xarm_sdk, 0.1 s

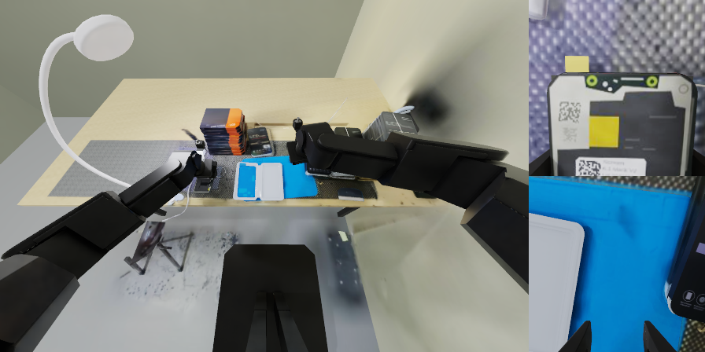R 531 -88 119, 24 4 -97, 20 -98 1, 31. L 530 274 21, 26 -1 -96, -1 -100 1, 70. Base. Camera 219 26 561, 49 1 -87, 1 -100 -1
right.set_servo_cartesian([531.3, -88.4, 118.8, 179.7, -13.9, 11.5])
right.set_gripper_position(263)
left.set_servo_cartesian([530.0, 274.2, 21.0, 179.5, -15.4, -0.3])
left.set_gripper_position(597)
base.move(0.0, 0.0, 0.0)

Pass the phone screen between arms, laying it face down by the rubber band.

right.set_servo_cartesian([532.5, -87.8, 120.8, 180.0, -14.1, 11.2])
right.set_gripper_position(260)
left.set_servo_cartesian([530.0, 274.3, 17.8, 179.5, -15.1, 0.0])
left.set_gripper_position(501)
